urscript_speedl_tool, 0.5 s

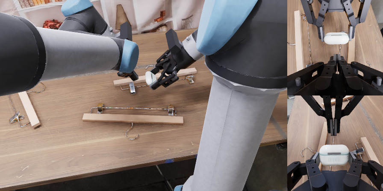R 33 582 658, -70 71 -4, -6 1 100, 58. L -35 561 654, 50 86 3, 6 0 -100, 1. Camera 726, 0 71 71, 100 0 0

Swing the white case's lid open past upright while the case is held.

speedl(in_tool([0.000, -0.001, 0.002, 0.00, 0.00, 0.00]), a=5) # right
rq_move(201) # right
speedl(in_tool([0.015, -0.001, 0.026, 0.00, 0.00, 0.00]), a=5) # left
rq_move(254) # left
